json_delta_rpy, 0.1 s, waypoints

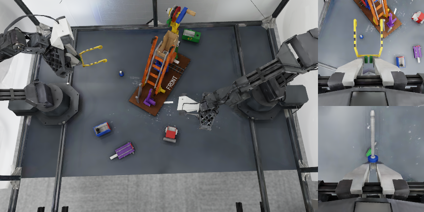R -80 -209 56, 2 -6 -100, 99 -17 3, 9. L 68 277 299, 17 -47 -86, -94 -33 0, 18. Camera -319 -13 968, 30 1 -95, -2 -100 -1

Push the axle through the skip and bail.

{"right": {"position": {"x": -46.9, "y": 9.2, "z": 4.8}, "rotation": {"roll": 1.1, "pitch": 0.4, "yaw": 0.2}, "grip": 0.00}, "left": {"position": {"x": -0.6, "y": 0.3, "z": -0.2}, "rotation": {"roll": 0.3, "pitch": 0.3, "yaw": -0.6}, "grip": 0.00}}
